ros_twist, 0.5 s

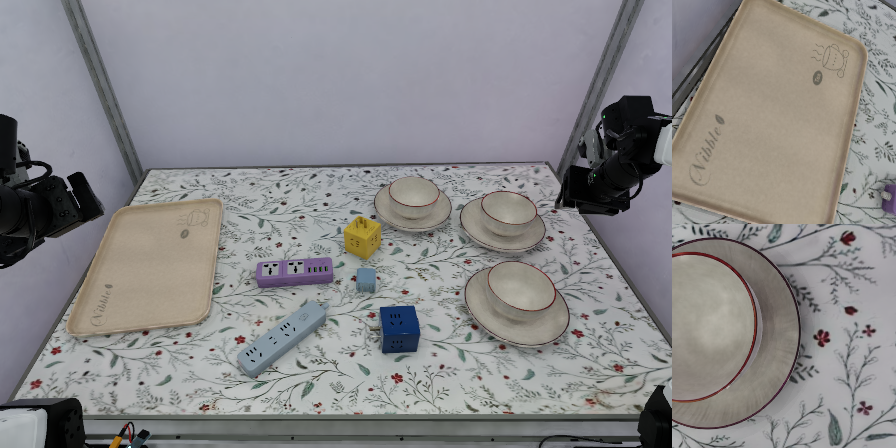R 422 -416 142, 48 5 -88, -16 -98 -14, 45. L 255 422 260, 69 11 -72, 42 -87 27, 94. Camera -199 12 654, 75 3 -66, 1 -100 -2

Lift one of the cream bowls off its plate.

right_twist: {linear: {x: 0.029, y: 0.013, z: -0.037}, angular: {x: -0.05, y: 0.06, z: 0.20}}
right_gripper: {position: 0.044}
left_twist: {linear: {x: 0.000, y: 0.000, z: 0.000}, angular: {x: 0.00, y: 0.00, z: 0.00}}
left_gripper: {position: 0.094}
